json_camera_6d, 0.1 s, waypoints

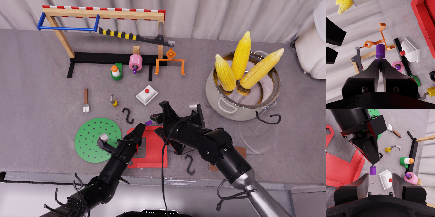R -19 47 638, -61 -14 78, -27 -89 -36, 42. L -74 63 689, 45 -75 49, -37 34 87, 5. Camera 772, 2 -40 -91
{"right": {"position": [-0.019, 0.047, 0.638], "rotation": [-0.750, 0.429, -0.503, -0.266, -0.893, -0.364], "gripper": 0.042}, "left": {"position": [-0.074, 0.063, 0.689], "rotation": [0.815, 0.566, 0.121, -0.366, 0.342, 0.865], "gripper": 0.005}}

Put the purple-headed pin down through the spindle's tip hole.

{"right": {"position": [-0.019, 0.047, 0.638], "rotation": [-0.749, 0.434, -0.501, -0.274, -0.891, -0.361], "gripper": 0.041}, "left": {"position": [-0.076, 0.056, 0.675], "rotation": [0.831, 0.542, 0.123, -0.334, 0.309, 0.890], "gripper": 0.000}}
